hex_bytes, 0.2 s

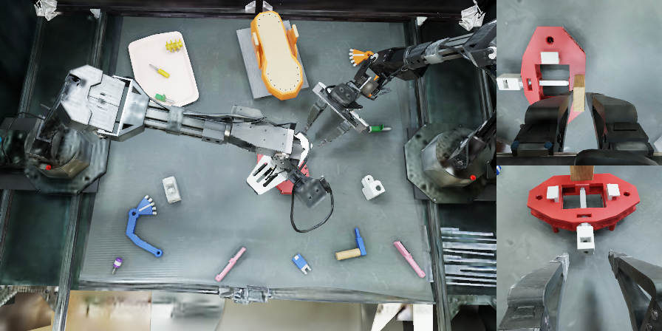R 167 887 330, -63 50 -60, -69 1 73, 42. L 67 854 232, 1 100 1, -73 1 -69, 14. Camera 937, 1 96 28, 100 -1 0

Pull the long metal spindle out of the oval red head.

8007FE8977E780F80D6548008007F1800800800FFF
